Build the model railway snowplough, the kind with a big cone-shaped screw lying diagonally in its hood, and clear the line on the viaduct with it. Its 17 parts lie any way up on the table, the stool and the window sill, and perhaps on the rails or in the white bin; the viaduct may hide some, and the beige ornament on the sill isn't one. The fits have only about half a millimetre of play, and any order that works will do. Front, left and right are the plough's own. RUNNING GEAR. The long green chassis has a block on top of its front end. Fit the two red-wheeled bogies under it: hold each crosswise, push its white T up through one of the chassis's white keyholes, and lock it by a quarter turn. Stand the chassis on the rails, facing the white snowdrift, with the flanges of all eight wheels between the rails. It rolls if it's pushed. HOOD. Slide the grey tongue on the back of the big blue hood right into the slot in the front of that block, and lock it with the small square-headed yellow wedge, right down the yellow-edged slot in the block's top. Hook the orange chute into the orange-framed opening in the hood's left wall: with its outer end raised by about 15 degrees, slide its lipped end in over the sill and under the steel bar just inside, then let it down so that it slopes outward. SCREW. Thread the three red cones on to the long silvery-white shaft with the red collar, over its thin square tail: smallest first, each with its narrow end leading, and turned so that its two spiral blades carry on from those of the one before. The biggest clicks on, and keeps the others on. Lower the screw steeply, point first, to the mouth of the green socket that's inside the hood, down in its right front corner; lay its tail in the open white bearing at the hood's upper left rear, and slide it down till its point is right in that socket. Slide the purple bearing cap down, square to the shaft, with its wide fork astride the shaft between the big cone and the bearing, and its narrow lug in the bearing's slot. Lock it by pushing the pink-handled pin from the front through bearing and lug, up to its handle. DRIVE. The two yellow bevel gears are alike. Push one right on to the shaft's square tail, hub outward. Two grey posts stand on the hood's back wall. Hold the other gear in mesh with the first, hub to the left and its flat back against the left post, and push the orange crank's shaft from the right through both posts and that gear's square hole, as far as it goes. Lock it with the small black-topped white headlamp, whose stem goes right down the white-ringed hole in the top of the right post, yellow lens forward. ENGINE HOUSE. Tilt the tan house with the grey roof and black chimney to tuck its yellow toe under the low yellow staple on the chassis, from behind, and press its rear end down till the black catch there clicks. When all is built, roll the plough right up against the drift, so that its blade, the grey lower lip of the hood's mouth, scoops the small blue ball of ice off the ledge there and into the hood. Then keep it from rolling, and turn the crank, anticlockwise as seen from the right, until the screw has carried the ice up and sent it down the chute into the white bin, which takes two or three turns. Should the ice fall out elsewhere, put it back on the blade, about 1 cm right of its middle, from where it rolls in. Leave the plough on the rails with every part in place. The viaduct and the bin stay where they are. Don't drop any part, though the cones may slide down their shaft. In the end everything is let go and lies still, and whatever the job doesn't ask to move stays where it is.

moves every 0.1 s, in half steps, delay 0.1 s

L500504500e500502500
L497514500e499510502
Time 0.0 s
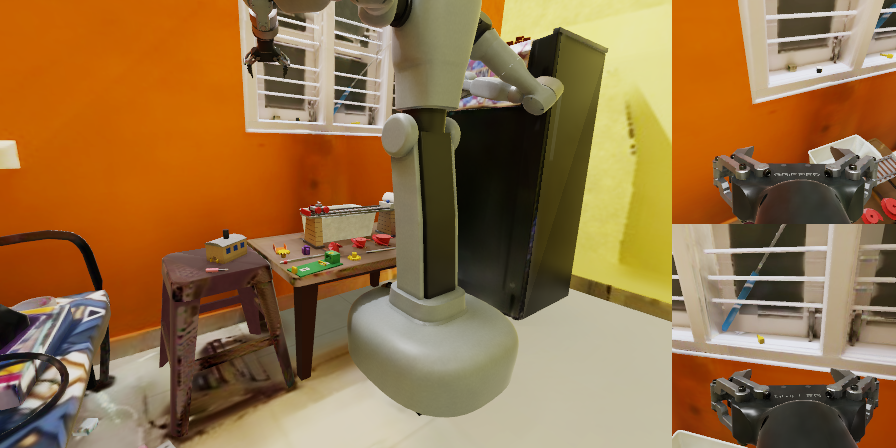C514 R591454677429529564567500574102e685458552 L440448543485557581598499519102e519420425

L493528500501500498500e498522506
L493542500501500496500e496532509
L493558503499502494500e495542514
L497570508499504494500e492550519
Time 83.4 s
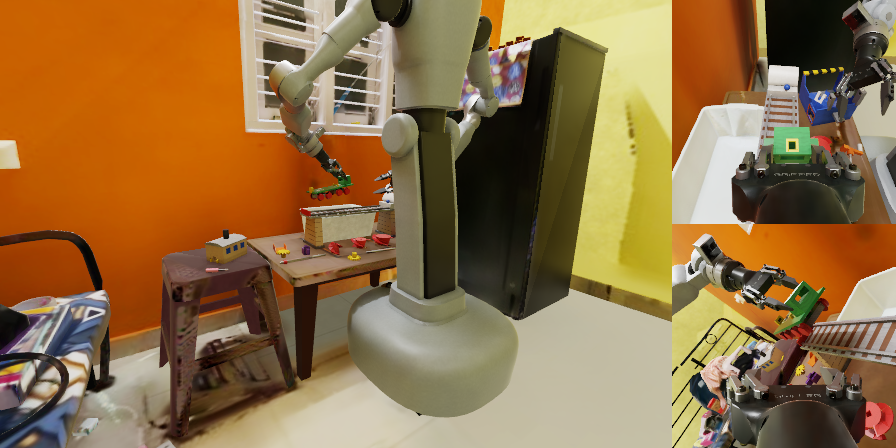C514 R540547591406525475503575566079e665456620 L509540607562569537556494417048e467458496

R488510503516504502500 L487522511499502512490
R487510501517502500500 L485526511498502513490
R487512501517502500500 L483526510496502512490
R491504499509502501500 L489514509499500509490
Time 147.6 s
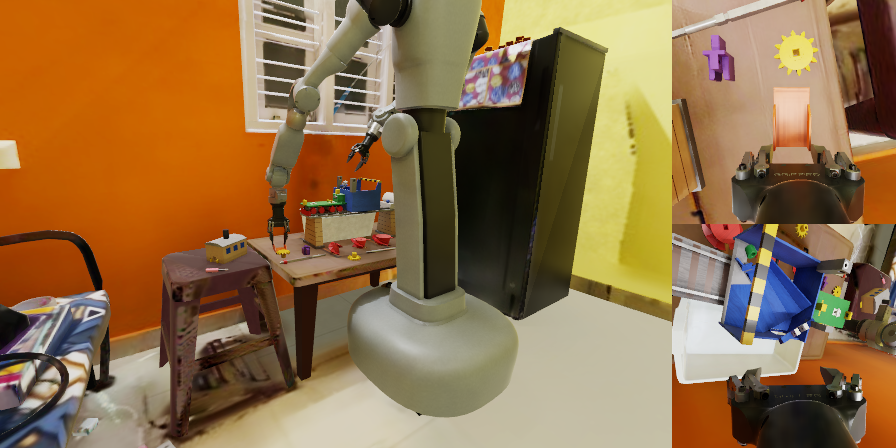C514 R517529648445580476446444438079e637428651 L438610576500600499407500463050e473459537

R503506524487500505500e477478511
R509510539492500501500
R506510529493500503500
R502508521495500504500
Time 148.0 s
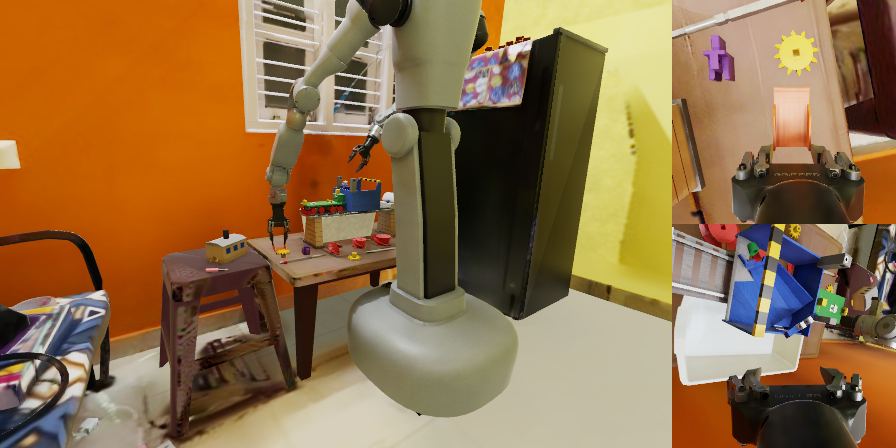C514 R518530654442576470448437443079e634425652 L438610576500600499407500463050e473459537

R504510515494500501500e477482508
R505510513494500501500e473476510
R504506518497500500500
R504506518496500502500
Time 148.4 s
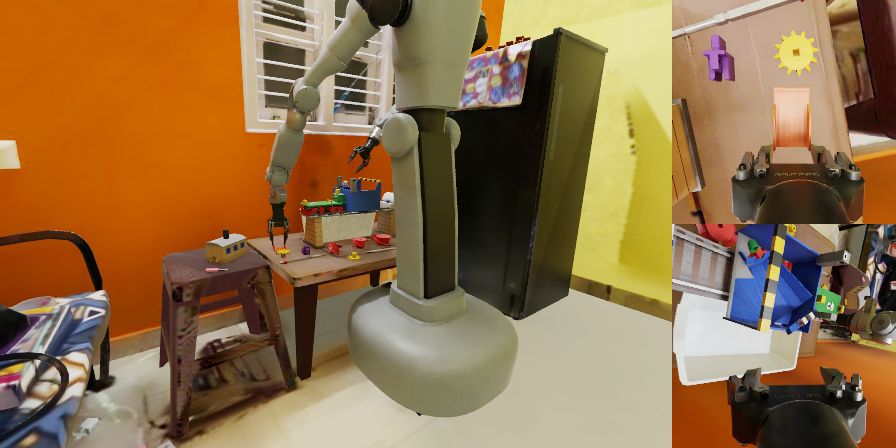C514 R518531657441573466449434446079e631423653 L438610576500600499407500463050e473459537

R501506508
R502508504e484486506
R501506496e485484507
hold
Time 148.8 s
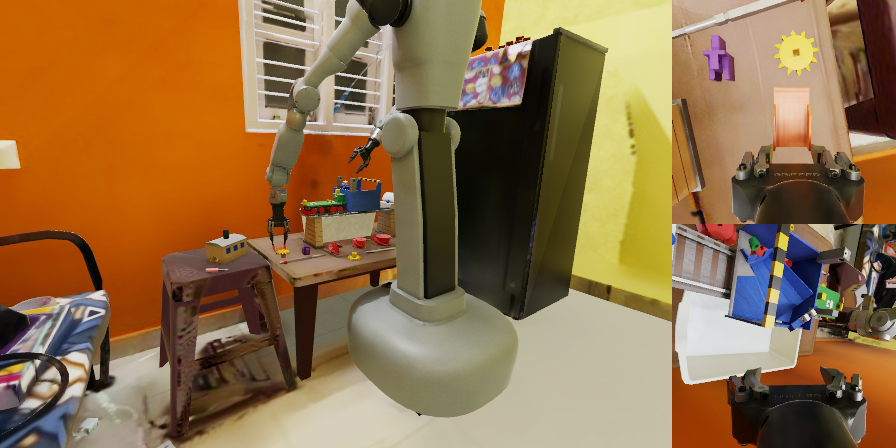C514 R519531658440572465450432447079e629422653 L438610576500600499407500463050e473459537

hold
hold
L501488498
L501476498
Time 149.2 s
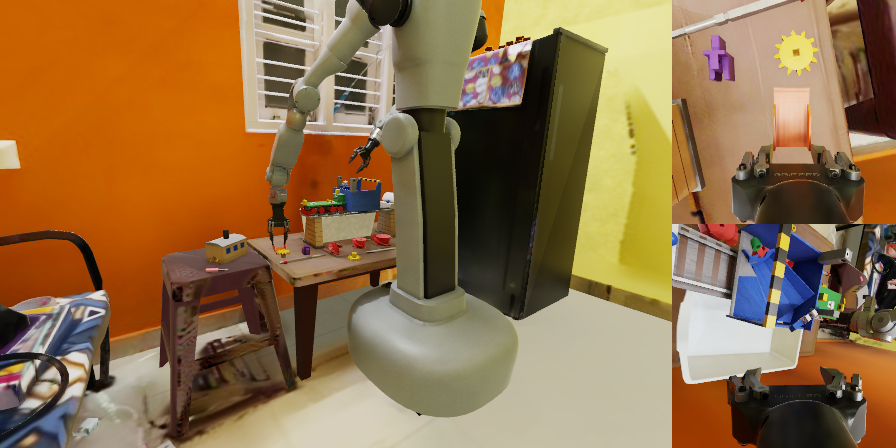C514 R519532658440572465449432446079e628422654 L438609575500600498407500463050e472458536

L501468506
L505470513
L507472510
L503468510
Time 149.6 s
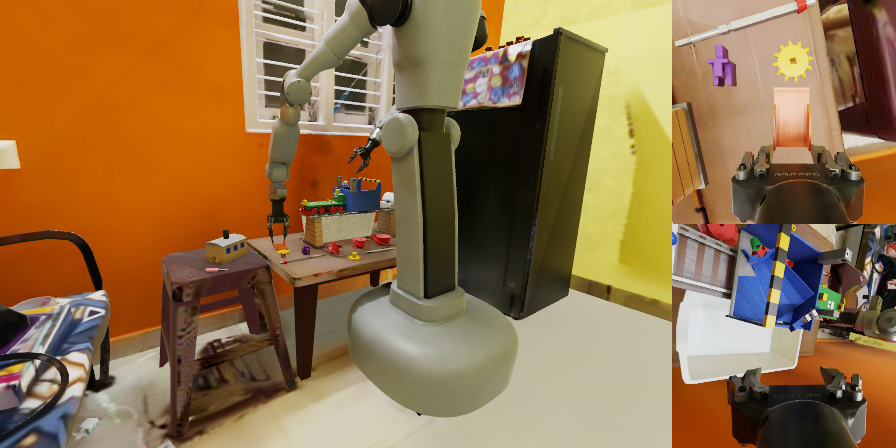C514 R519532658440572465450432446079e628422654 L438604574500600498407499463050e465453532

L500466510e472466497
L502470511e476468503
L500482507
L499494504
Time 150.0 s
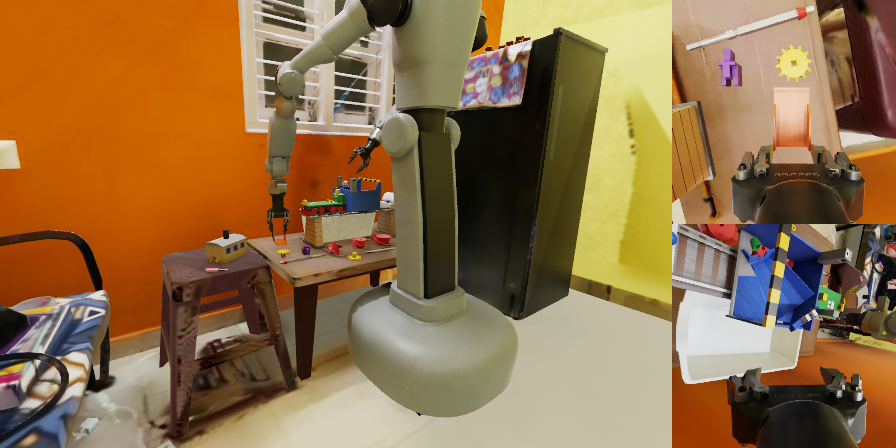C514 R519532658440572465450432446079e628422654 L439599575501600498407500463050e461448530

L498498506
L495496507
L497496505
L497496505
L495496507
L494496505
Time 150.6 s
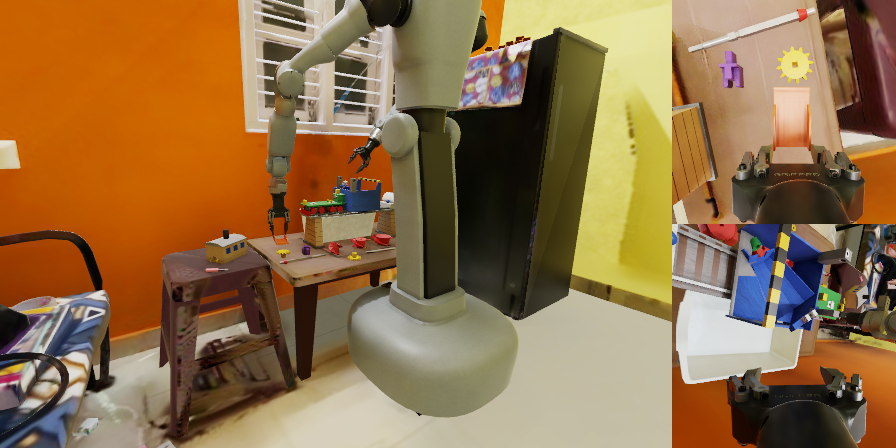C514 R519532658440572465450432446079e628422654 L439599575501600498407500463050e460447530

L494496505
L494496505
L494496505
L494496505
L495498504
L496500502
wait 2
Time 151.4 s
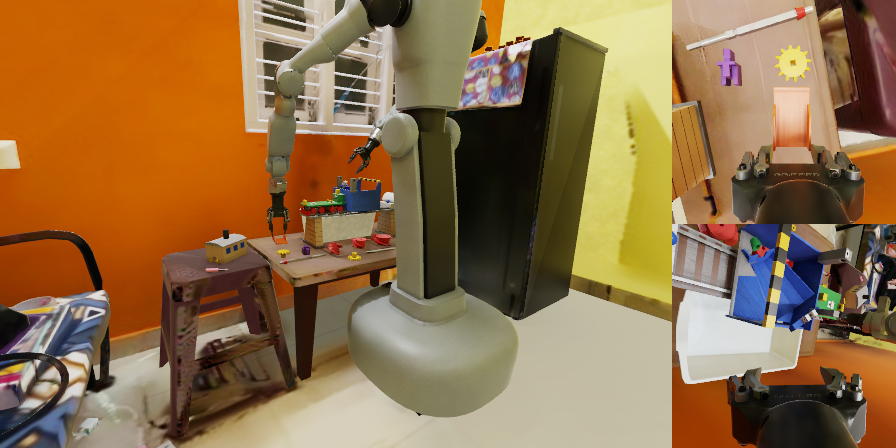C514 R519532658440572465450432446079e628422654 L438598575500600498407500463050e460447530

L503500502
L503500502
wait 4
L500494514e500498507
L495476545501500506490e497488518
L487448587504500515490e492476529
L487424618506502519490e489464536
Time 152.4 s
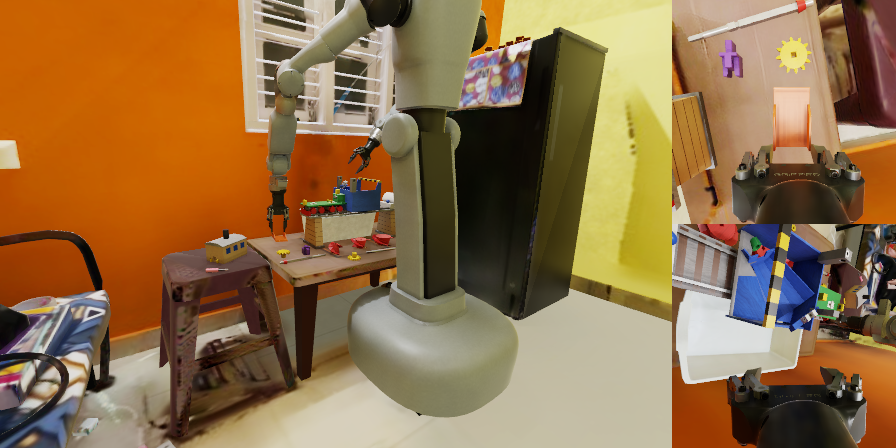C514 R519532658440572465450432446079e628422654 L437595581496600499407496462050e460445533

L495404631506504519490e490458542
L495390631505504521490e490454545
L497384621505504521490e491452540
L500392603504504518490e493456534
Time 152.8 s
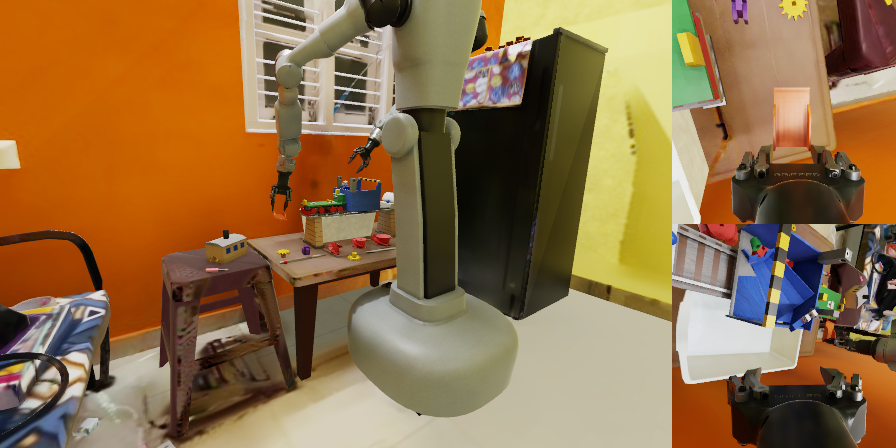C514 R519532658440572465450432446079e628422654 L433575606481598502409483463050e458437541

L503412576502504514490e494464525
L503444544501504508490e497476515
L504478515e497490505
hold
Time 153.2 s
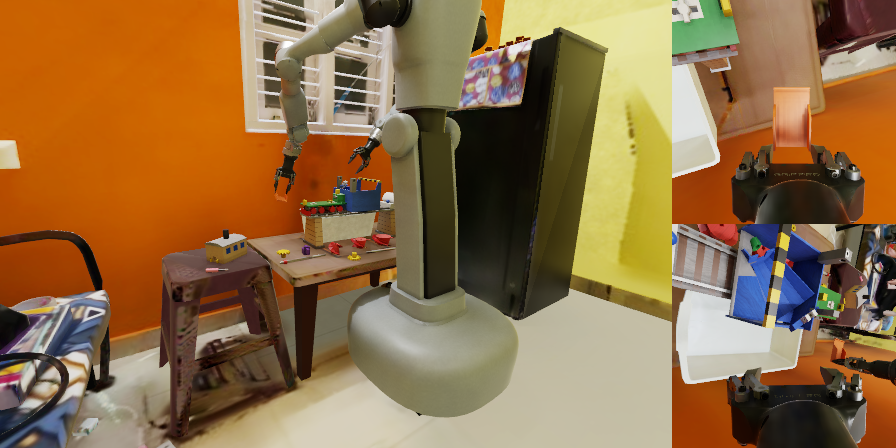C514 R519532658440572465450432446079e628422654 L434559620472596505410476465050e457431546

L497502493
L496500495
L496500495
L496500495
L496500495
hold
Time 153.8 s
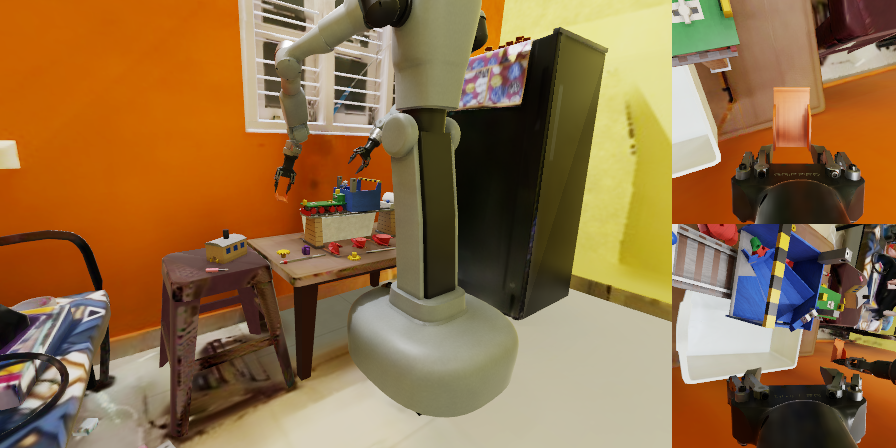C514 R519532658440572465450432446079e628422654 L434559620472596505409476465050e457431546

hold
hold
L532506528504500498490e510512510
L615516590516496492490e538536537
L720524650527492483490e572564564
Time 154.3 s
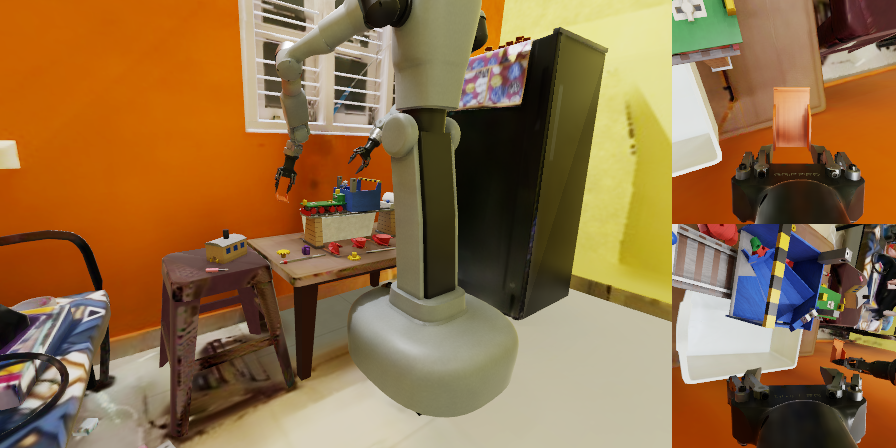C514 R519532658440572465450432446079e628422654 L438560624473596507410477463050e460433548

L780522658527488475490e597576571
L764514619521484473490e596570559
L672504566511486481490e566546532
L564502521504494491490e526518511
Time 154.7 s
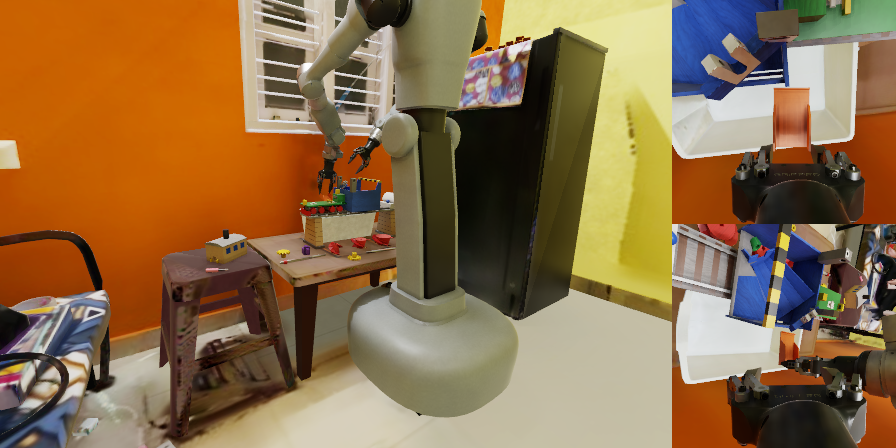C514 R519532658440572465450432446079e628422654 L489563651487597521411498454050e475445559

hold
L490502500
L499498504
L502498504
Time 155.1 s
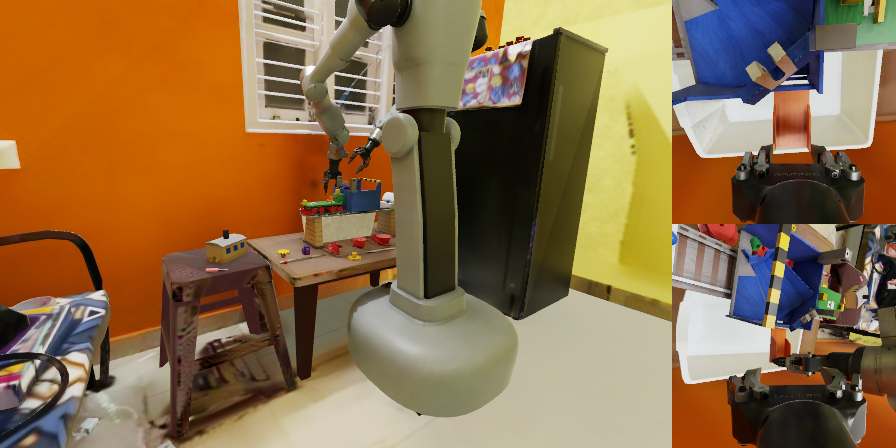C514 R519532658440572465450432446079e628422654 L493563652489597522412501452050e478447560

L502498504
L502498504
L502498504
L502498504
L502498504
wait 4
L502500501499502502490
L504500501499506502490
L506502499499508502490
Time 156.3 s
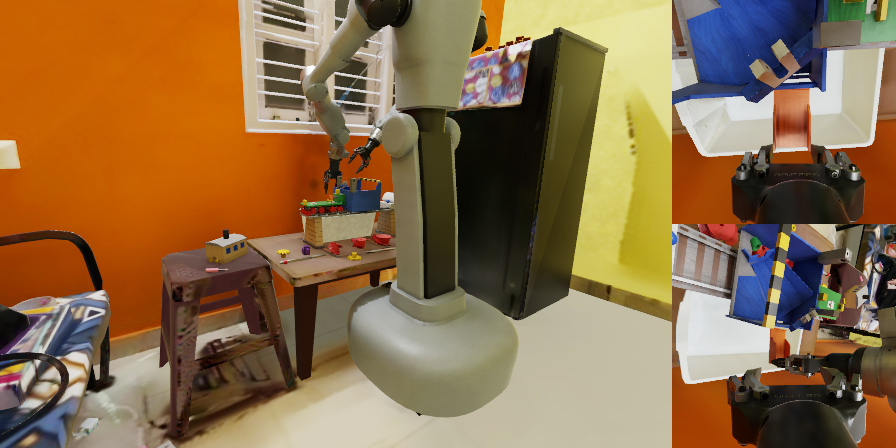C514 R519532658440572465450432446079e628422654 L493563652489597522412501453050e478447561

L502502497499508502490
hold
hold
hold
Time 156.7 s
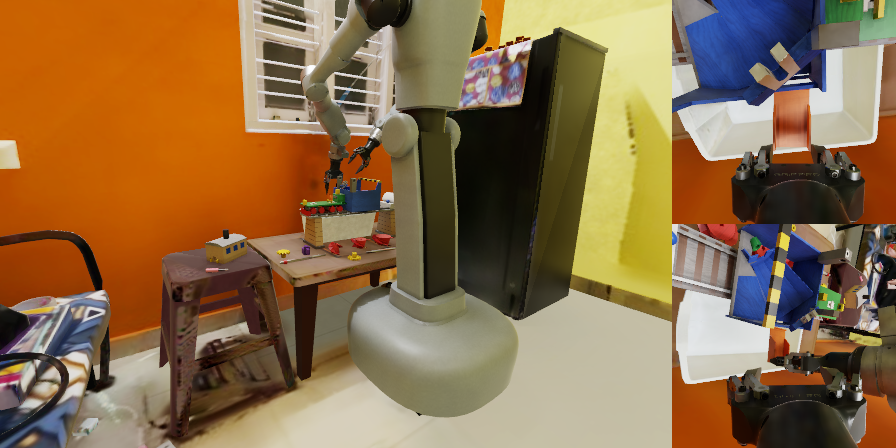C514 R519532658440572465450432446079e628422654 L494563652489597522410500456050e478447561

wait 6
L501502498
L503504495
L505504493
L506504492
L506504492500498500490
L505504493500494500490
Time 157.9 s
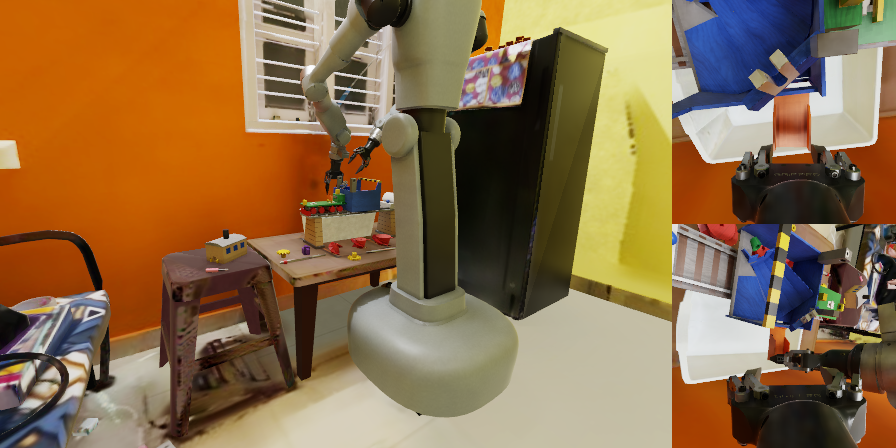C514 R519532658440572465450432446079e628422654 L495564651489597522410500457050e478447560

L503502495500492500490
L503502495500492500490
L505502493501492498490
L506502492501492498490e499498502
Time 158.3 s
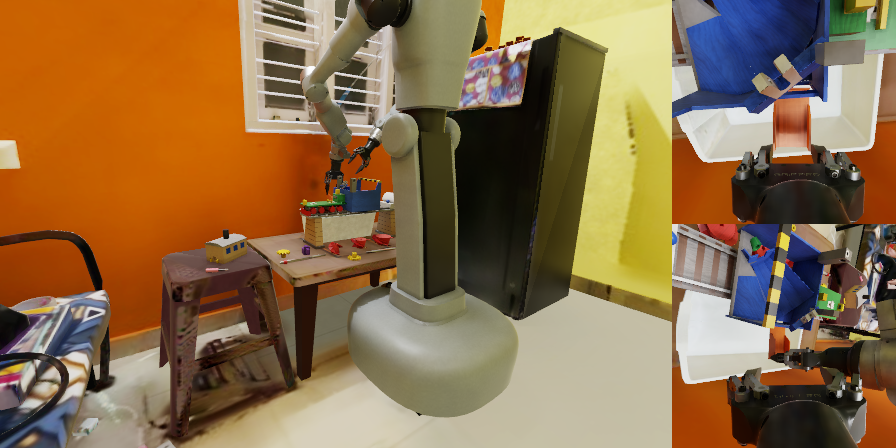C514 R519532658440572465450432446079e628422654 L495564650488597522412500452050e478448560

L503502492500492500490e499498502
L503502492499494502490
L506502492
L506502495
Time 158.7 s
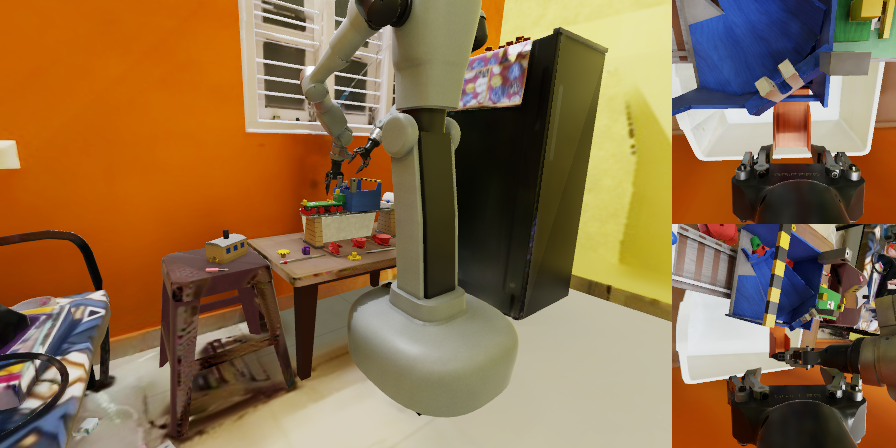C514 R519532658440572465450432446079e628422654 L495564649486597521414499448050e478448560

L503502495
L502502497
L502502497
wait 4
L502504497
L505504493
L506504492
